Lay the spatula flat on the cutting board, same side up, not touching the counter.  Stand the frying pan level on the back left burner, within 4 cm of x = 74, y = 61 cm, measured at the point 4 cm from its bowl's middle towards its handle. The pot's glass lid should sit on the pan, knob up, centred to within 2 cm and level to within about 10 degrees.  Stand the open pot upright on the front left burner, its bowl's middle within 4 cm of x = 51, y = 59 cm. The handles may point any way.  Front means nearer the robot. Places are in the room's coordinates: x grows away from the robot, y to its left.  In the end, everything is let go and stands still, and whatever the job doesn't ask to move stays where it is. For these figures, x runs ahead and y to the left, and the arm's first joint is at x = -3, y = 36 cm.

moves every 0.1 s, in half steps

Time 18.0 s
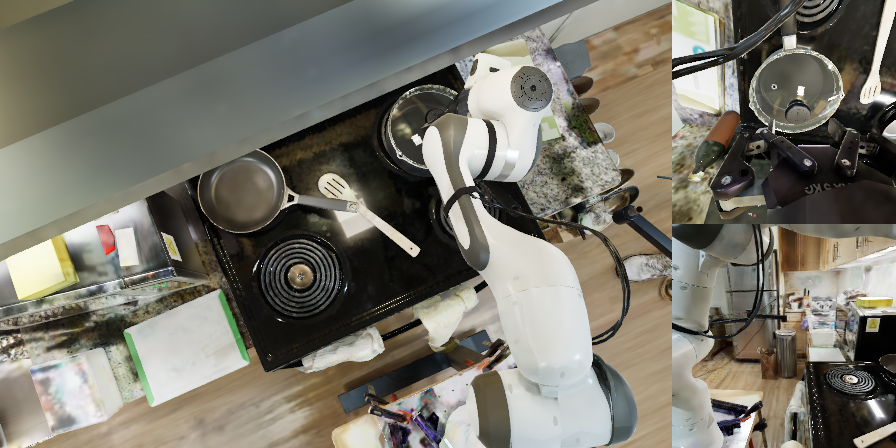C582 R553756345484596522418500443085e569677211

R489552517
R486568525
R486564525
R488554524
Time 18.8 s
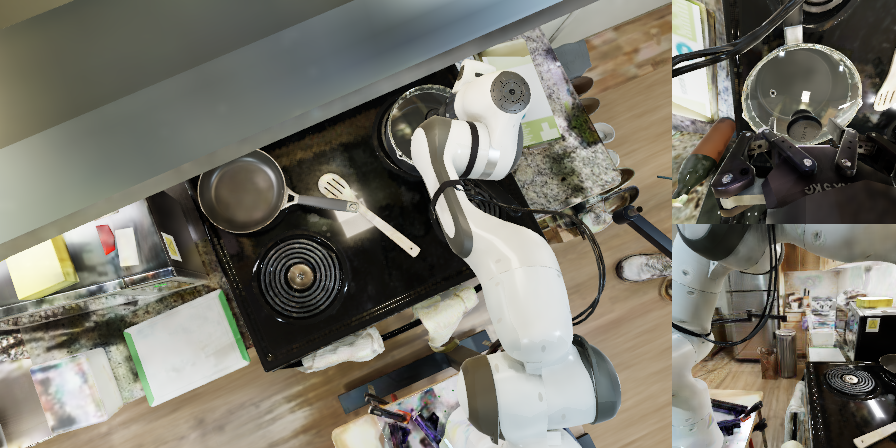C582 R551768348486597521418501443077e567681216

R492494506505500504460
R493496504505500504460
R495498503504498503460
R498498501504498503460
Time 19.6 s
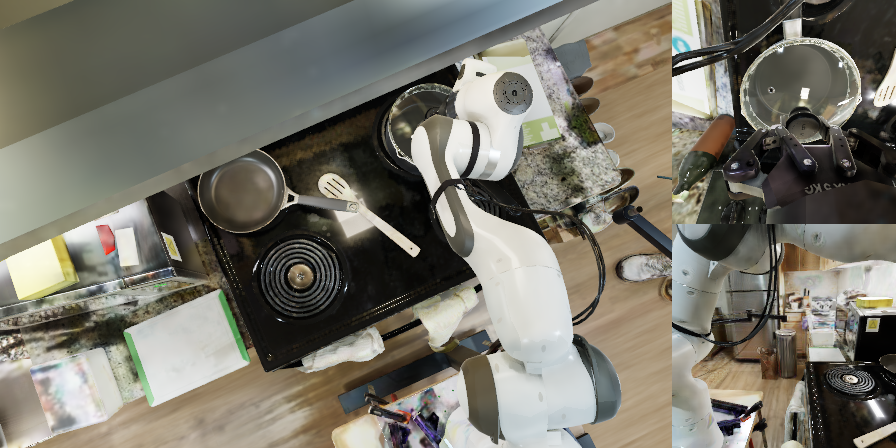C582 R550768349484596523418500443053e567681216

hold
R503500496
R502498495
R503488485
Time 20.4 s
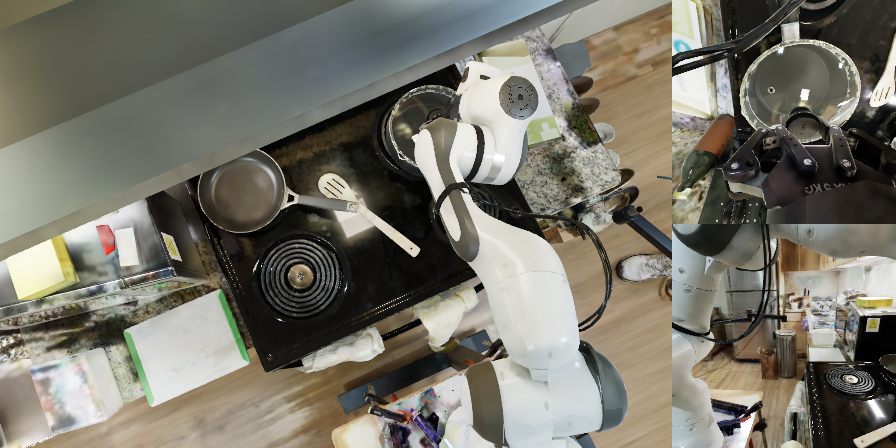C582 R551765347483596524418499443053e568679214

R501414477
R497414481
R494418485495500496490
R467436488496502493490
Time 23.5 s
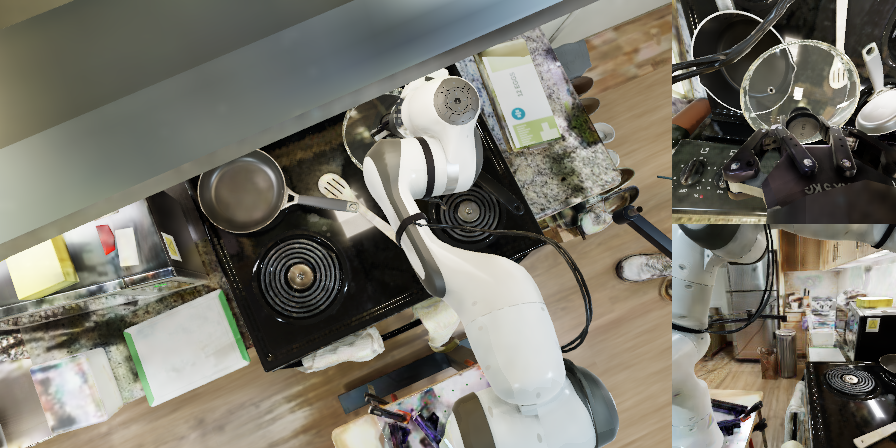C582 R522750338484596523418500443053e562675206

R413490475500494500490
R384496468500490500490
R366500464499488498490
R359508463499486498490
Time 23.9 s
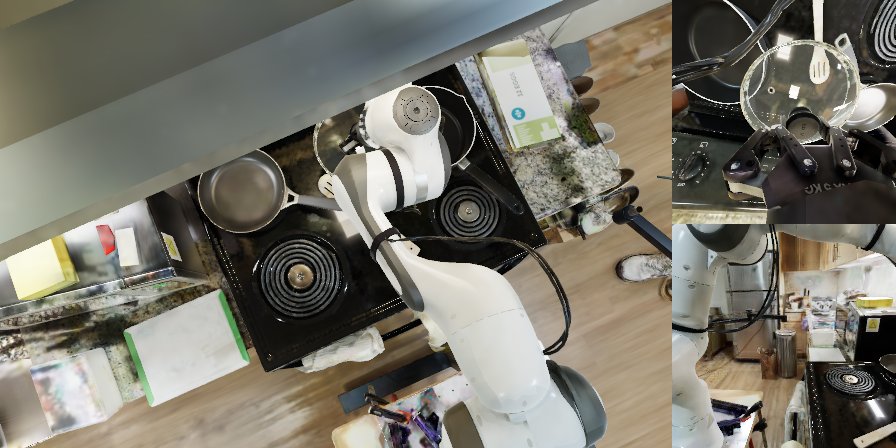C582 R504749332483596522422500438053e558676205

R354512466499484498490
R355518469499484498490
R358522470499484498490
R357526473499482498490
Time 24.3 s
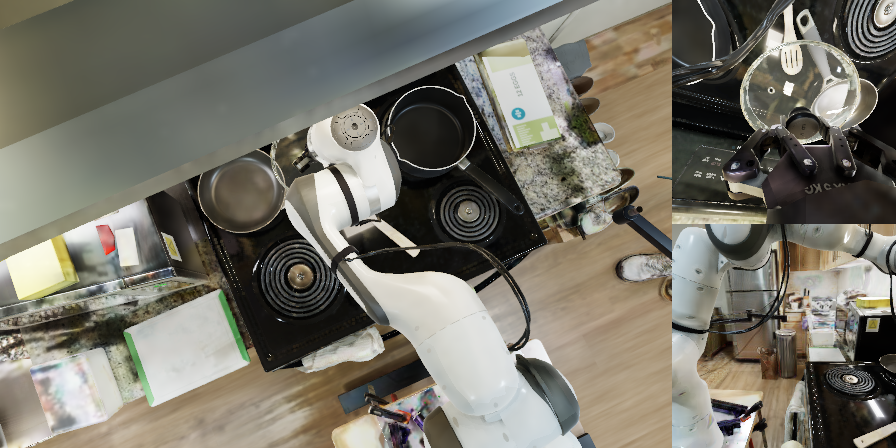C582 R484750325481596519427500432053e552678206

R358528474499482498490
R356532475501482497490
R356534475501484497490
R355542476501484497490
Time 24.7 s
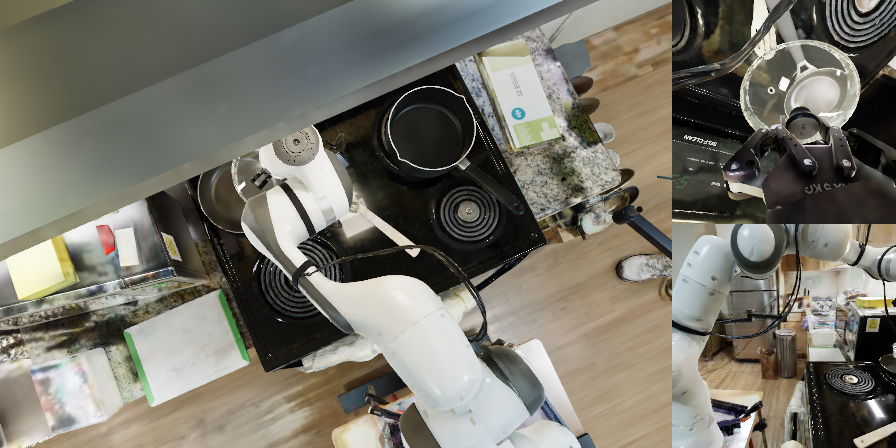C582 R462754318480597517434500425053e544685208

R355550476502484499490
R372560483502488499490
R389570490500490500490
R426570500500494500490
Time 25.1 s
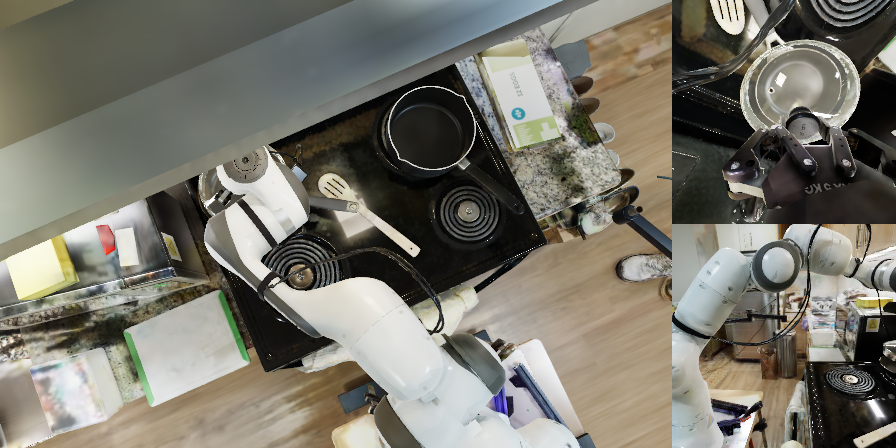C582 R442762312479597515440500420053e535695211

R454566511
R478554514
R488540515
R490530516
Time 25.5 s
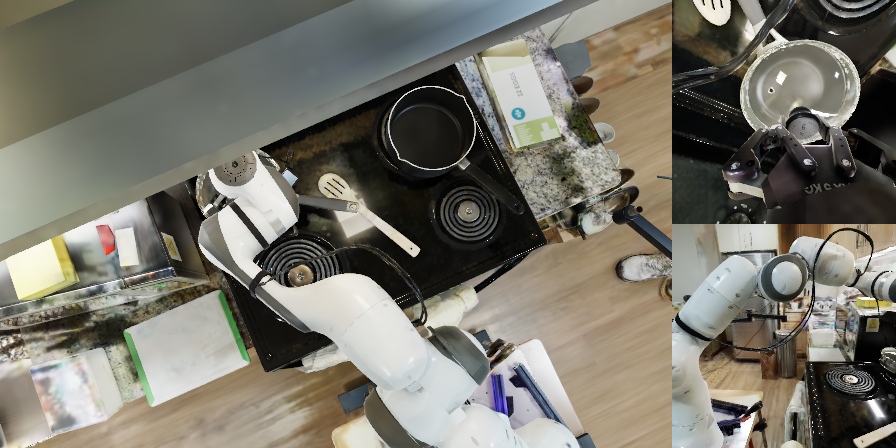C582 R438772311481597513442499419053e531701213

R489524514
R491524514
R491524514
R492524511
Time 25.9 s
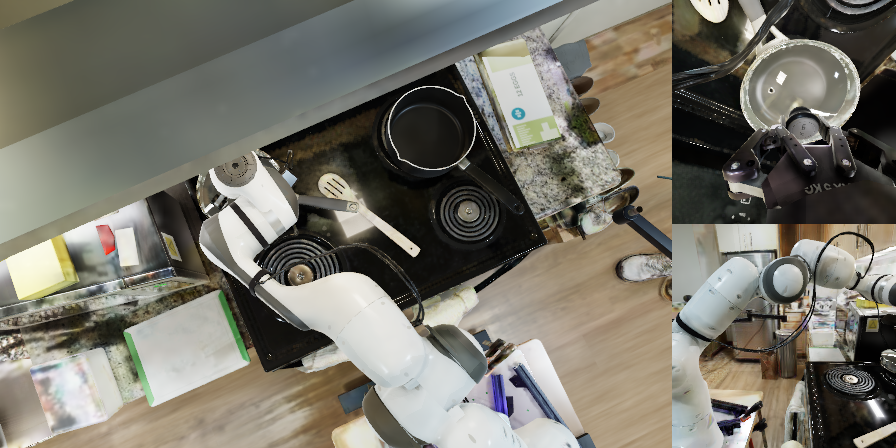C582 R437775312481597513441500419053e531702213

R494524510
R494518510
R495512507
R495508507
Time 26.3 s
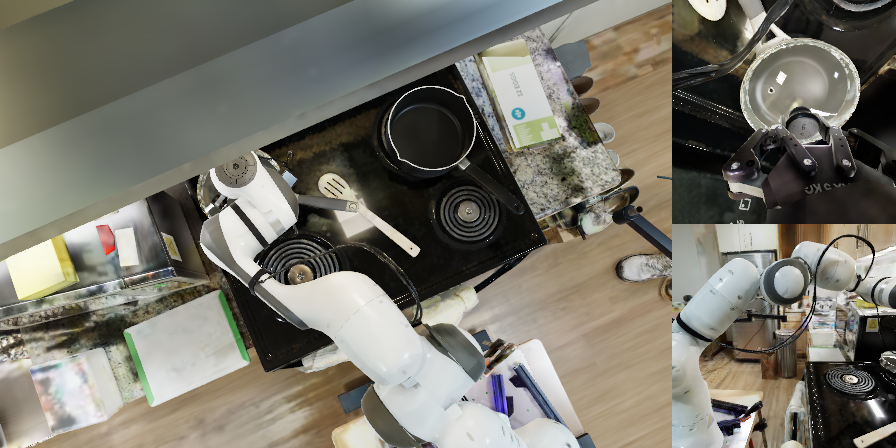C582 R437777312481597514441500419053e530703214

R495506507
R495506507
R495506507
R497508504
R498508501
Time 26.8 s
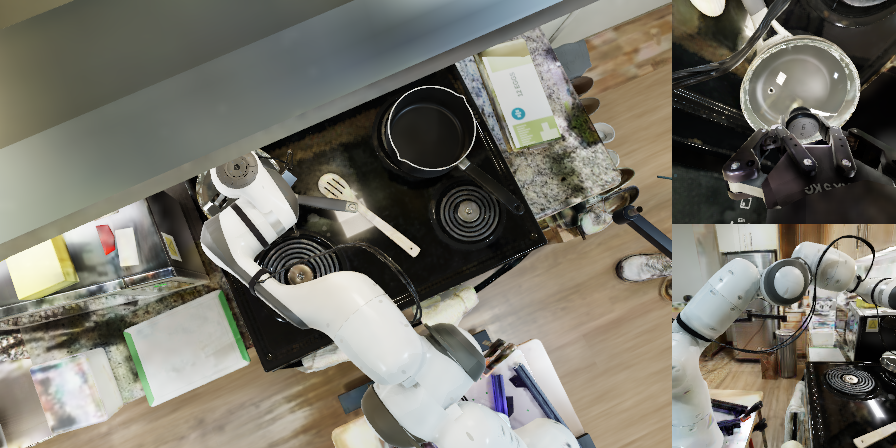C582 R436777313480597515441500419053e530703214

R500506500
R502504499
R501504497
R503504496
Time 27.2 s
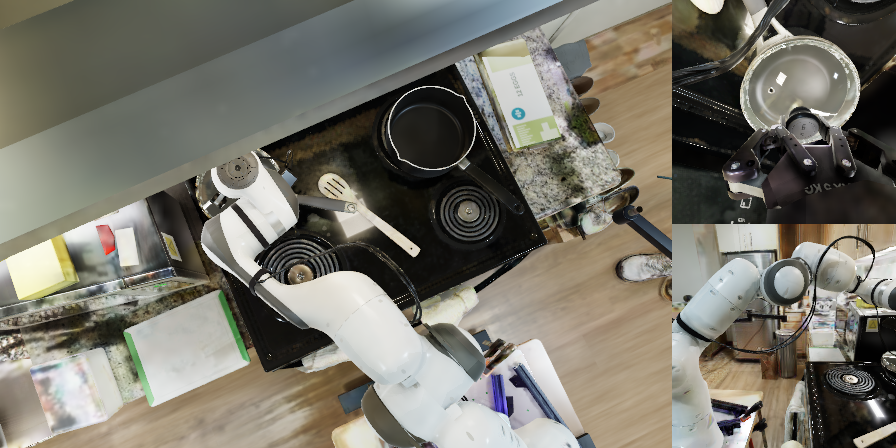C582 R436777314479597516441500419053e530703214

R503504496
R503506496
R503510496
R503510496
R503510496
R503510496499498498528
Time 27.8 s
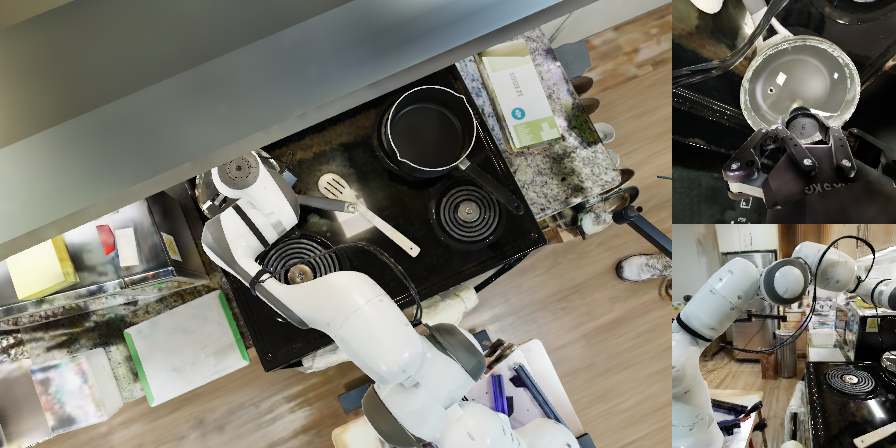C582 R436777314479596516441500419053e530703214

R503510496499498498528
R503510496499498498528
R501506497499498498520
R500500500500498500511
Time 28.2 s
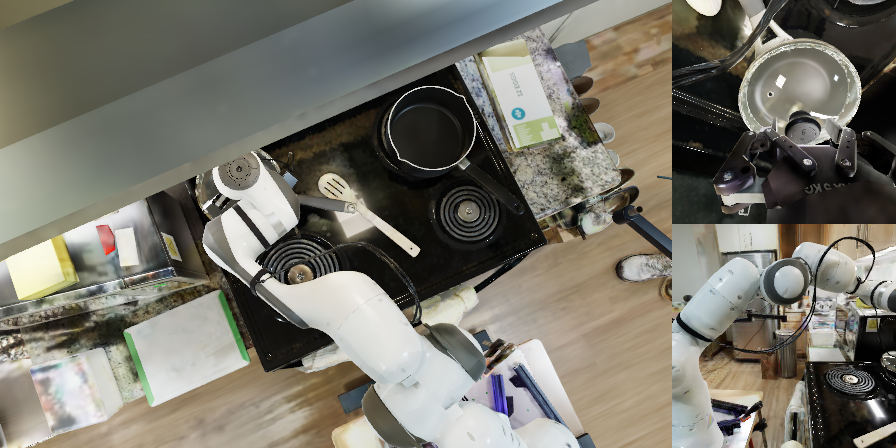C582 R437779313479597515441500419079e530703214

R498496501
R498496501
R498496501
R498496501
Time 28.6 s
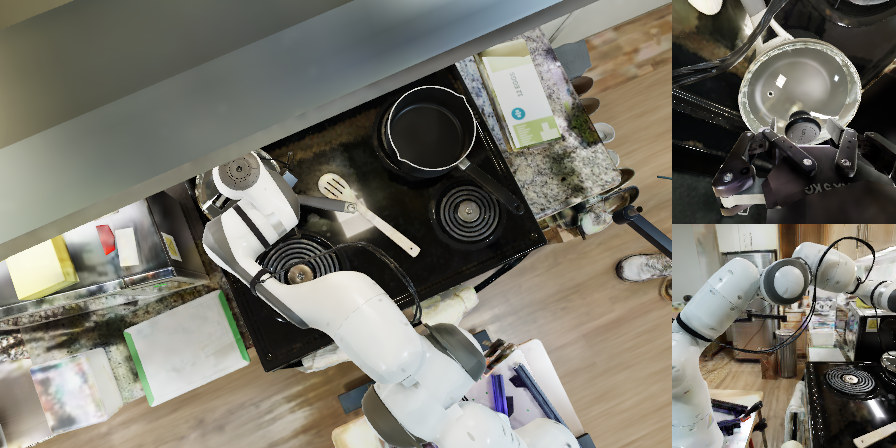C582 R436778313479597515442500419080e530703214

R498496501
R498496501
R498496501
hold
R504482498
R507466496
R520448490499498498500
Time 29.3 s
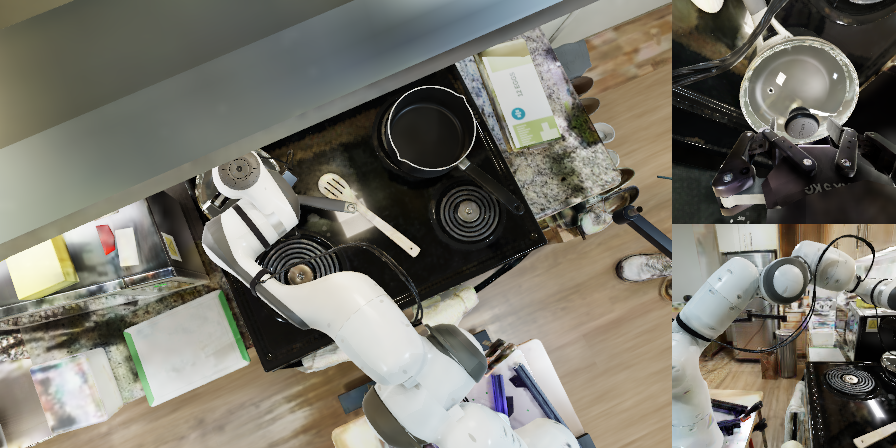C582 R436777313478596516442500419080e531702214

R533438481
R569442468496492493465
R603450455497488490465
R644460448497482486468
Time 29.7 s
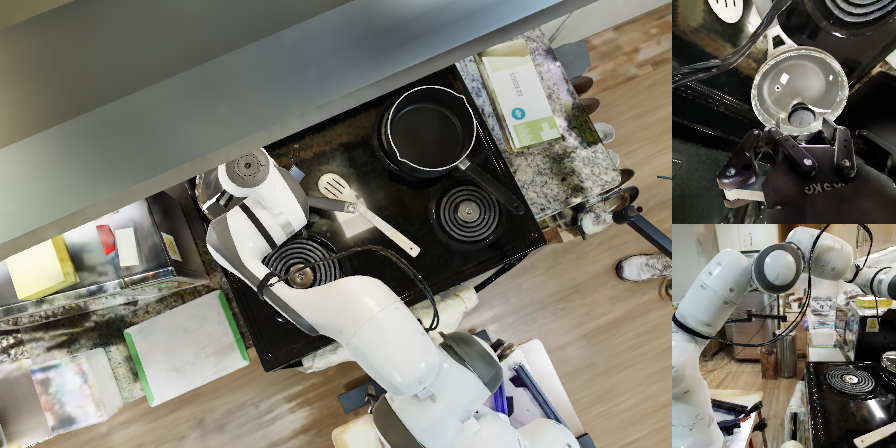C582 R440767313477596516445501417068e534696211

R673466442499476485477
R690474444499472485487
R696480448501470484500
R695486455502466483500
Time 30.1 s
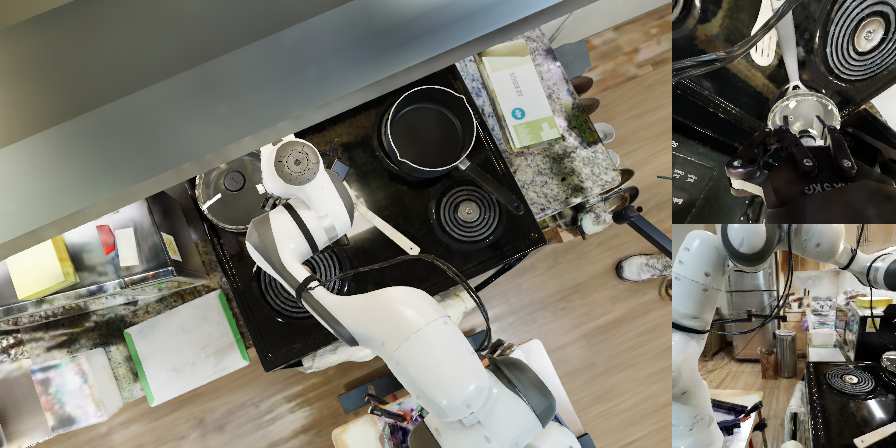C582 R466761308482598512458503409045e548679203

R690490462502464483500
R687494473504462482500
R684496481504462482500
R681498489501462481500
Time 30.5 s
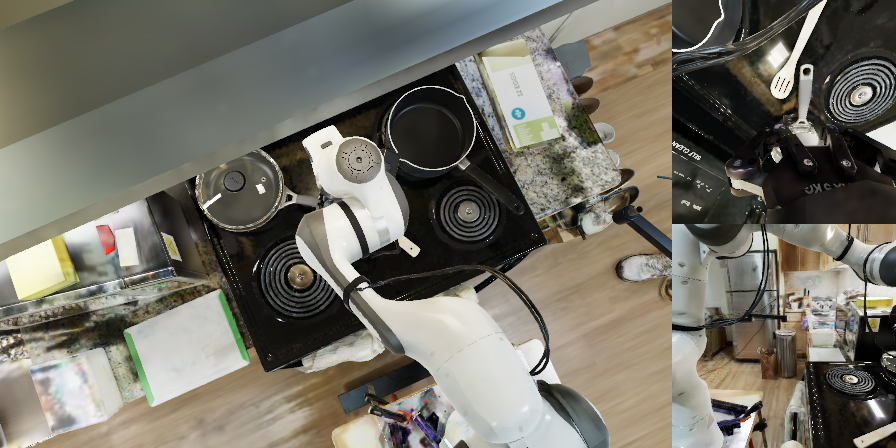C582 R492759307486598510477506403045e559671197

R681498496500460482500
R678500504499460480500
R677500512497460481500
R675504520497462481500
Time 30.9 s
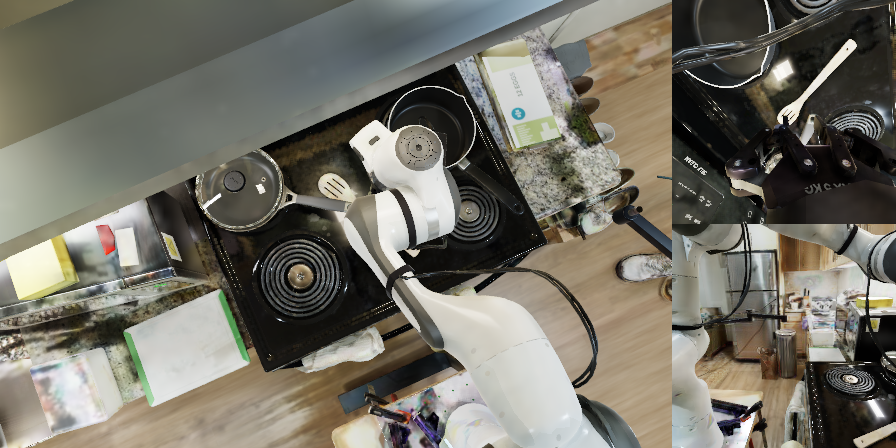C582 R518758310490599508497508400045e567668194

R671508526498464483500
R668516537496466484500
R664522543496468484500
R645534549494472485500
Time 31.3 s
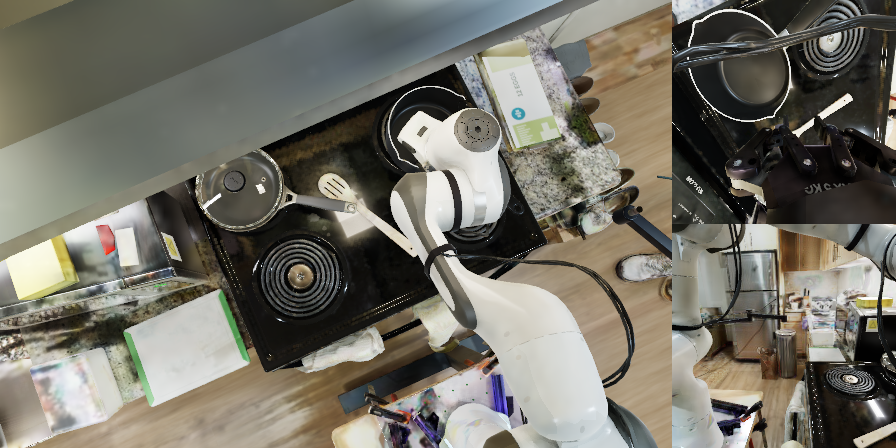C582 R543760316494600507515507401045e571668196

R624544553495478487500
R585552546495484487500
R552554539494488489500
R524538528498492492500
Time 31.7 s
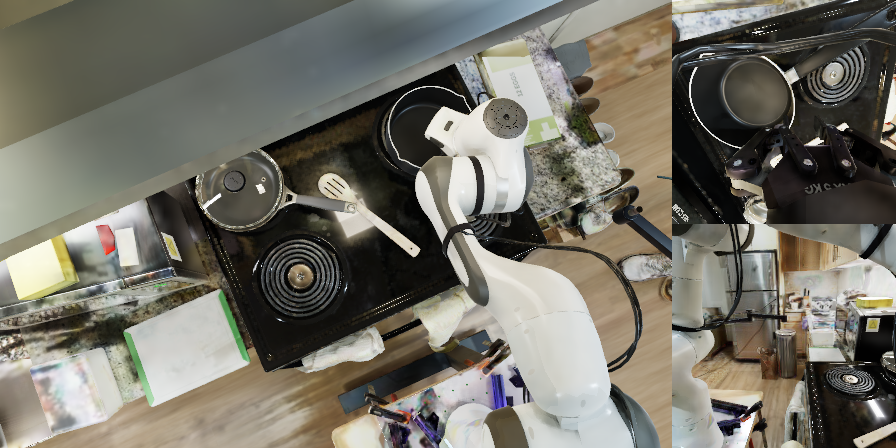C582 R556767320497600504523505403045e571670201

R512522523499496494500
R507508519
R507502517
R508500516
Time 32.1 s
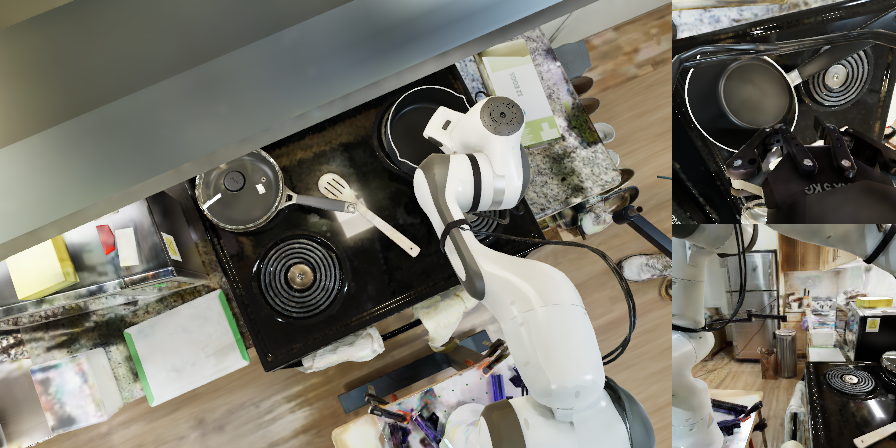C582 R556768321498600504525504403045e571671203

R507502514
R508504511
R509504509
R509504504
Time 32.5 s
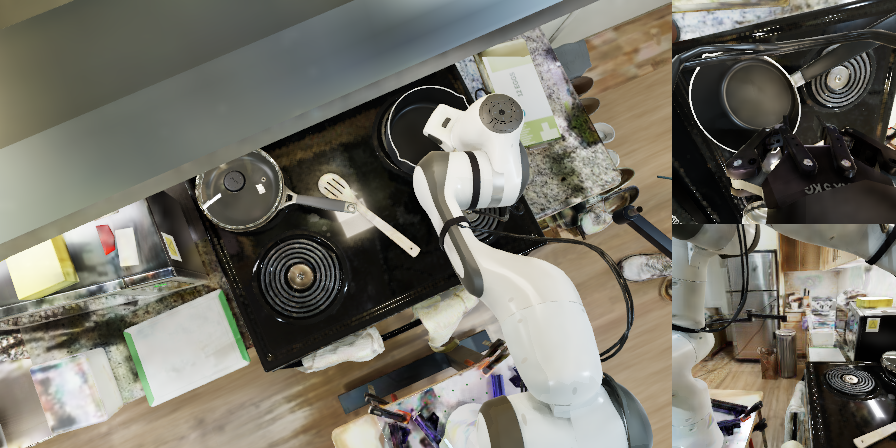C582 R556769322498600504525504403045e571672204

R505500502
hold
hold
R500498496
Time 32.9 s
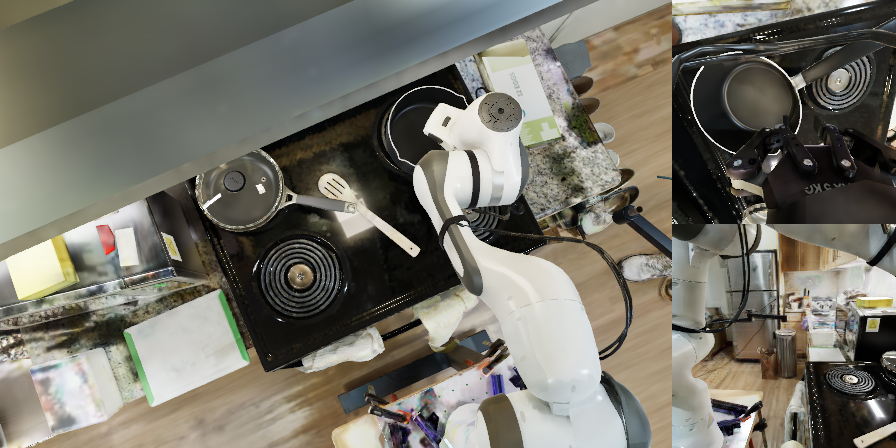C582 R557769323499600504525504403045e570672205

R500498496
R500500496
R500500496
R500500496
R500500496
R500500496
R500500496
R500498496
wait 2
R502514499
R504530500500496500500
R503554501
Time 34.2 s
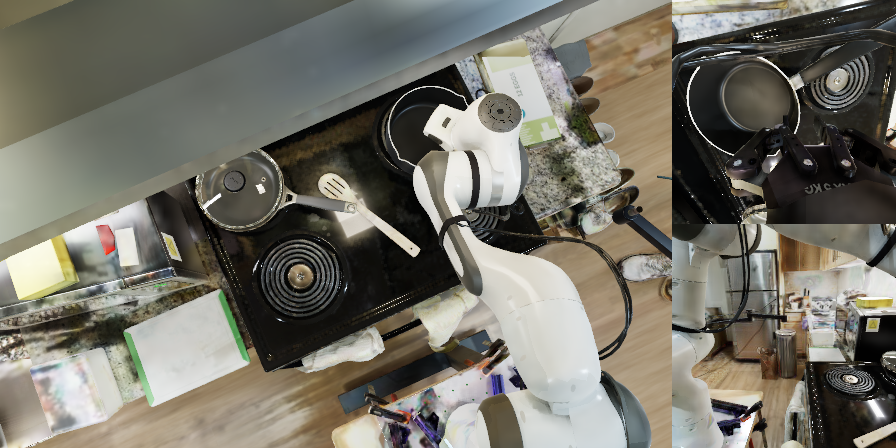C582 R557769322500600503524503403045e570672205

R503574505
R501572511
R498564513504496503500
R496540513504496503500
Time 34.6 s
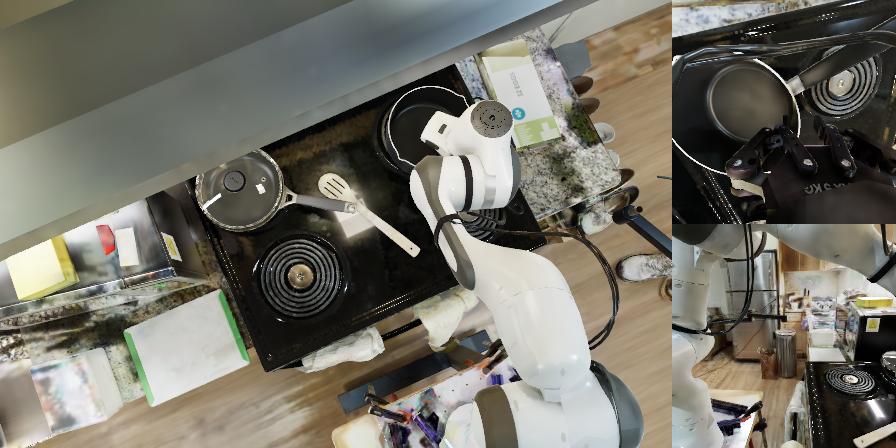C582 R558779322501600501524501403045e569674207

R493522513505494504500
R493510513505494504460
R492506511507494505460
R492506511505494506460
